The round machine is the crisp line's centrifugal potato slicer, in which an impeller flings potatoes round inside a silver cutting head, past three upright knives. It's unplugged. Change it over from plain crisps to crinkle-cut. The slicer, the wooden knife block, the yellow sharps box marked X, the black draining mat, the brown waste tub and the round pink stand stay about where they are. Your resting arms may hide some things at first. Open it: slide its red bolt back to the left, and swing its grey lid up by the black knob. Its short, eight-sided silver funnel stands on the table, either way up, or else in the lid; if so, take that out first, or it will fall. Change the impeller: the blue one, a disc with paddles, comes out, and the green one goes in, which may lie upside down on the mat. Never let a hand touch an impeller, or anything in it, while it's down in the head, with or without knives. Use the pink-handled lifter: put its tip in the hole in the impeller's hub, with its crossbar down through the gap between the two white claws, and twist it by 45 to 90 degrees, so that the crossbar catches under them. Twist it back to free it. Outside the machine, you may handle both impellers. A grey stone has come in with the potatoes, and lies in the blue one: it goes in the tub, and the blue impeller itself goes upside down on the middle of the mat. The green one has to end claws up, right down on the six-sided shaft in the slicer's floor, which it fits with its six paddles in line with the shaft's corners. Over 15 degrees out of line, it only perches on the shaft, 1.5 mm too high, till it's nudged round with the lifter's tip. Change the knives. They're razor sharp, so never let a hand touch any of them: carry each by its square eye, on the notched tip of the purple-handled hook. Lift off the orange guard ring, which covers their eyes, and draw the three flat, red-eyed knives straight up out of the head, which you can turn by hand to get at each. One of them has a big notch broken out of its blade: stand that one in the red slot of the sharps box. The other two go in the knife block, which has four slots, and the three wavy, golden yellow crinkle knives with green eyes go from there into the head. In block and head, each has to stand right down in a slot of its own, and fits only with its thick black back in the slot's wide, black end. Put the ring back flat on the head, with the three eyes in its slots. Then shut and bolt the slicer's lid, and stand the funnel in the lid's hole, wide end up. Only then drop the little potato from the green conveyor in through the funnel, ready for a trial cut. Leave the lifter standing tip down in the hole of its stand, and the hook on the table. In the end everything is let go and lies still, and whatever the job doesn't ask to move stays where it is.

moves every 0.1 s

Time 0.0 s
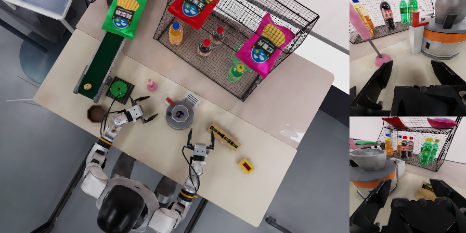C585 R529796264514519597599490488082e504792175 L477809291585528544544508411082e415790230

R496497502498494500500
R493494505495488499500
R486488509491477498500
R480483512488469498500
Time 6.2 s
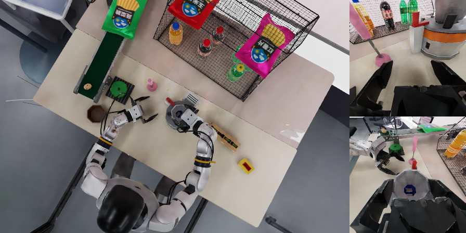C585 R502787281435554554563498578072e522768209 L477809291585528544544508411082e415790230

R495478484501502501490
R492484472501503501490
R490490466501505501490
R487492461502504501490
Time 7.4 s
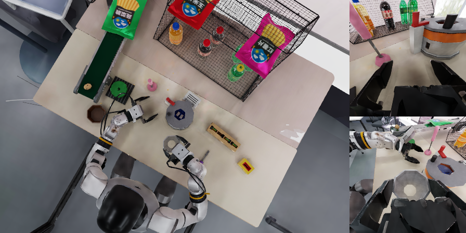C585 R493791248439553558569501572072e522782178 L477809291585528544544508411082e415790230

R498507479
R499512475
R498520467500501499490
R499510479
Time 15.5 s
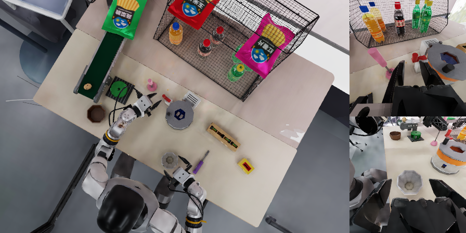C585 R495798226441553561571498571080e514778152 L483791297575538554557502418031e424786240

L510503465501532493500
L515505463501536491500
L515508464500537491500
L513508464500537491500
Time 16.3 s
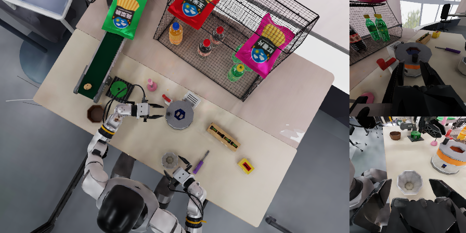C585 R495798226441553561571498571080e514778152 L489792281597524500499502400031e418783242

L501502493498504499500
L501501493498503499500
L501501494498502499500
L501501494497502500500
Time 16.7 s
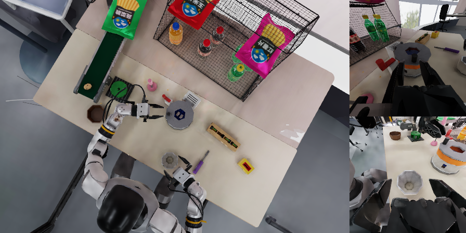C585 R495798226441553561571498571080e514778152 L489792281597523498498502400031e418783242

L501502495
L501502496
L500501498
hold
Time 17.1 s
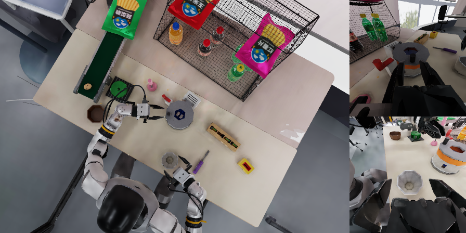C585 R495798226441553561571498571080e514778152 L489793280597524497497500400031e418783242

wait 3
L506502499
L511503498
L513503499
L507502502
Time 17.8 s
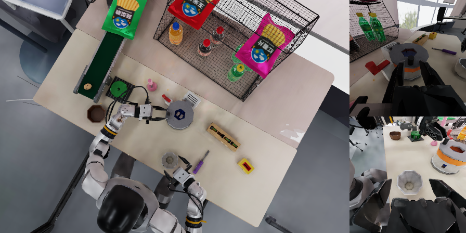C585 R495798226441553561571498571080e514778152 L492793278597523496496499400031e420784242

L506502502
L507502502
L509502502
L509502501
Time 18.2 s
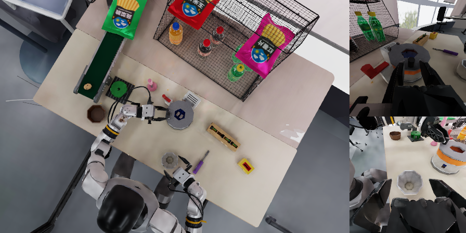C585 R495798226441553561571498571080e514778152 L495794278597523496496498400031e422784243

L508502501
L506501501
L503500502
L502500502
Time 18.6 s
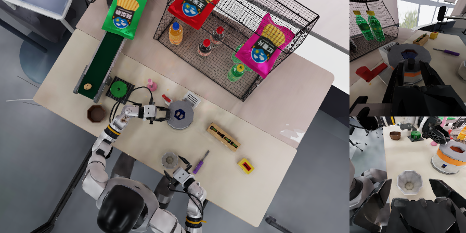C585 R495798226441553561571498571080e514778152 L496795278597523496496498400031e423784243

L502499502
L501499502502500500469
L501499502502501500469
L501499501501501500483
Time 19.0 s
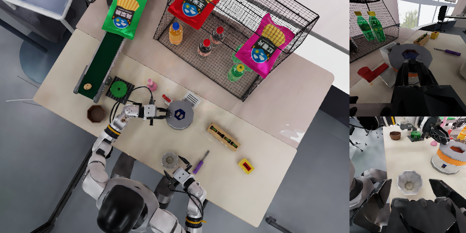C585 R495798226441553561571498571080e514778152 L496795279597523496496500400016e423784243

L501499500501501500485
L501499500501500500485
L501499500501500500485
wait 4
R503496511503505501493 L501498500498500501490
R507492521506511502493 L501496500497500502490
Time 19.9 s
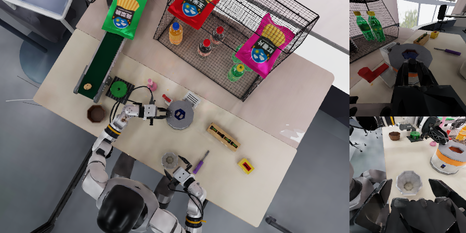C585 R495797228443551564573497568076e513779153 L496794279597525496496500400016e423783244

R512484540512522503479 L501492501492500506490
R515479551515529504483 L502488502488500508490
R516478555517533505474 L502486503485500510490
R517483552517533504482 L502485503484500510490
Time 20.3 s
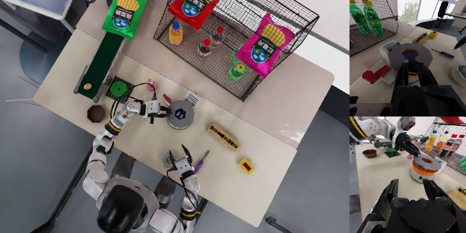C585 R501789246467533588592492538046e507787160 L497791280594534492496487401016e425779248

R515490542517534504473 L503485503484499510490
R513497534517534504482 L503486504484499511490
R510502524518534503475 L503487505484499511490
R508504520519534503483 L504487506485499510490
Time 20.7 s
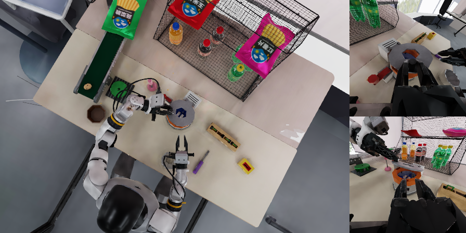C585 R507789257508514599600495493013e493793166 L499786281588546485500470405016e430771255

R502501512514521500483e476502507 L502491504490499506490e511482510
R495497507508508499491e498501503 L500497502494499502490e505492504
R494497505506505499500 L501494503492500503490
R493496506505504501500e500501504 L501494503493500503490e508487505
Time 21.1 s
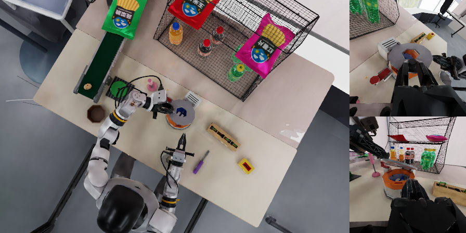C585 R510791259525505597597496475000e489793167 L500784282585550482502462407016e433766257

R493495505504502501500e503501504 L501496502495500502490e505491504
R494496506506504501500 L501495503493499504490
R494496506505504502500 L502494504491499505490
R493496505504502502500 L501494504491499505490
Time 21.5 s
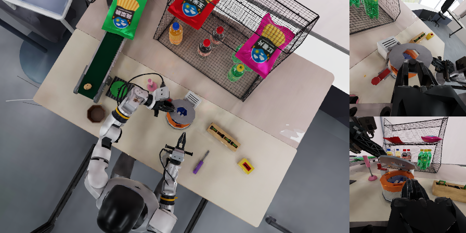C585 R510791260531502595595498469000e488793168 L500783283582553478505456410016e437761259

R493495503 L500497502495500502490
R492495503502498499500 L499498501497500500490
R492495503502498499500
R492495503502498500500
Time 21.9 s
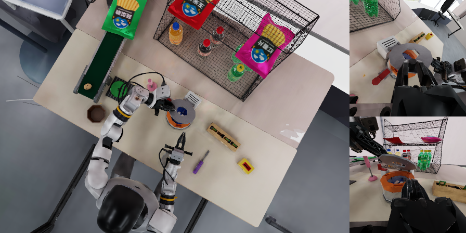C585 R509791260531502595595498469000e488793169 L501782283581554477505454411016e438758259

R494496502
R496497501
R498497501
R499498501
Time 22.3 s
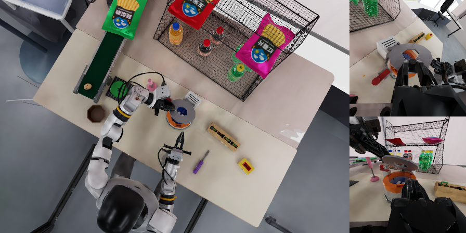C585 R508790261530501595595499470000e488793169 L501782283581553477505454411016e438758259

hold
hold
hold
R502499505 L500499500500499500519
R504499511 L500500500500499500519
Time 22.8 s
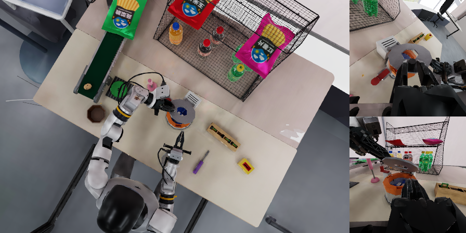C585 R508789262530499596596499470000e488794170 L500782283582553476505453412025e438759259

R506501515 L500500501501500500515
R507505516 L500503501
R508505515 L492498504510494497500
R508505515 L484491507520489493500
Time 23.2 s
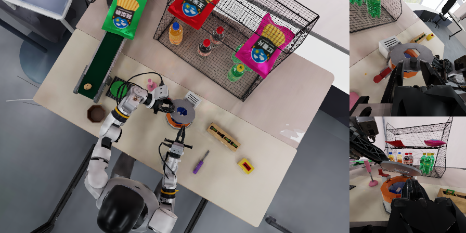C585 R509788268529499596596498471000e490794176 L498783284583553483508458410033e435761259

R508505515 L475485509526487489500
R507504516 L472480512528488488500
R505504510 L481484509518492491500
R504504504 L493488505510497495500
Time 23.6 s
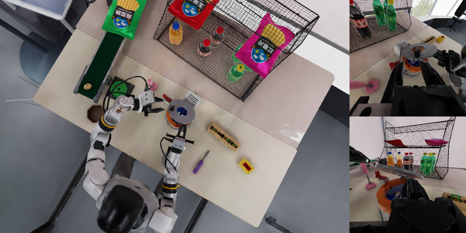C585 R511788272530499596595498470000e491794180 L490779287589546506517480403033e424772254

R503504500 L500493502503499498500
R502503500
R506494505
R510485510
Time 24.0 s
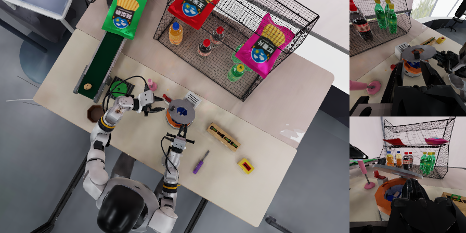C585 R512787273530500595595498470000e492794182 L490778287589545507517481403033e424772254

R513478514
R515477515
R517480517
R518482519
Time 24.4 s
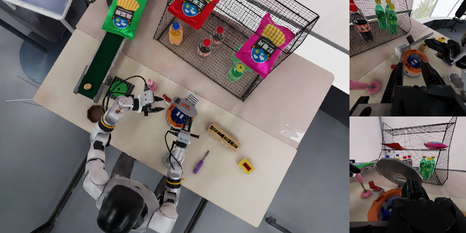C585 R516779279530500595595498470000e495793189 L490778288589545507517482403033e424772254

R518489518
R517495517
R515498514
R513499511500501500500
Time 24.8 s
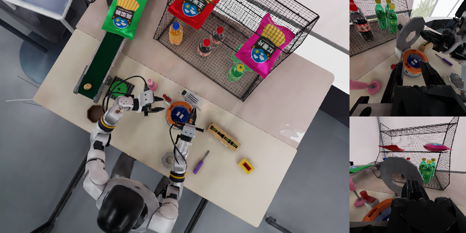C585 R521777285530500595595498470000e498791195 L490778288589545507517481403033e424772254

R509499506
R506499503
R503498501
R503497501
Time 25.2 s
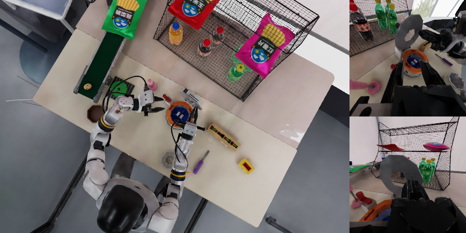C585 R522777286530501595595498470000e499790196 L490778288589545507517481403033e424772254

R502497501
R502497501
R502497501
R502498500
hold
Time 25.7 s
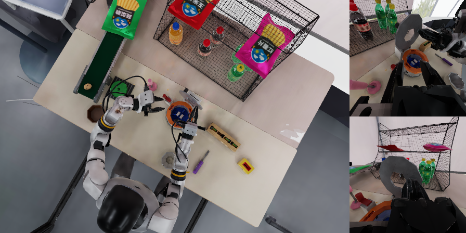C585 R522777286530500595595498470000e499790196 L490778288589545507517481403033e424772254

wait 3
R498500494 L506504496500495503500
R496500488 L512508492499491506500
R499500474498499500500 L522515483498483513500
R502501463496499501500 L527521479497476519500
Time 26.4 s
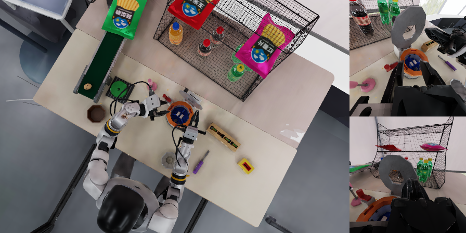C585 R523777280531501595595498469000e499792191 L496782284583553519533482407033e432775251

R509500454493498502500 L531523474497473523500
R516499450492498503500 L529525471495474524500
R523500446490498503500 L534526466494474523500
R523501446490498503500 L537526463494473524500
